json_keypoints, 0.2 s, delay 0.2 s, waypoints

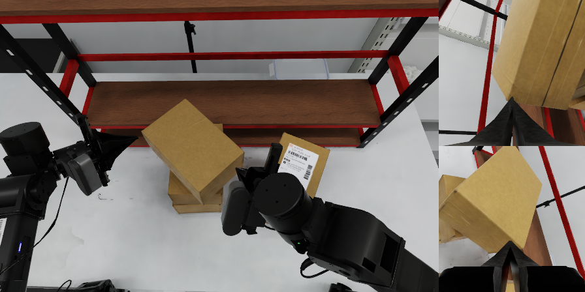R 248 -42 320, 70 45 -56, 70 -24 68, 0. L 329 197 297, 53 -80 -28, -46 1 -89, 0. Camera 66 -15 795, 45 3 -89, 1 -100 -3
{"right": {"points": [164.1, -95.9, 386.8, 240.9, -39.2, 313.3, 254.8, -44.1, 326.8]}, "left": {"points": [265.9, 293.7, 330.6, 324.4, 197.3, 288.4, 333.5, 197.1, 306.2]}}

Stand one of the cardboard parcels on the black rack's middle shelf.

{"right": {"points": [198.0, -116.7, 397.4, 264.6, -41.1, 331.3, 277.2, -41.4, 346.8]}, "left": {"points": [200.6, 241.1, 349.2, 280.4, 163.0, 304.0, 291.1, 167.1, 320.4]}}
